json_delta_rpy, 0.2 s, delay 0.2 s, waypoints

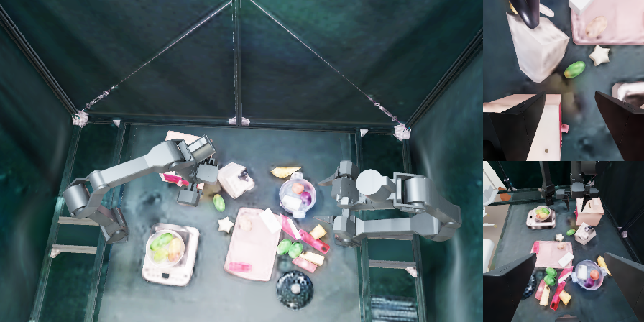R 23 -239 345, 12 76 -64, 99 -17 -1, 86. L 132 86 148, -2 -30 -95, -98 21 -4, 63. Camera -272 -47 1349, 37 1 -93, 2 -100 -1

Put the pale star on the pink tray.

{"right": {"position": {"x": 0.3, "y": 0.4, "z": 0.6}, "rotation": {"roll": 0.0, "pitch": 0.0, "yaw": -0.2}}, "left": {"position": {"x": -87.3, "y": -35.3, "z": -57.6}, "rotation": {"roll": -2.2, "pitch": -0.8, "yaw": 0.7}, "grip": 0.84}}
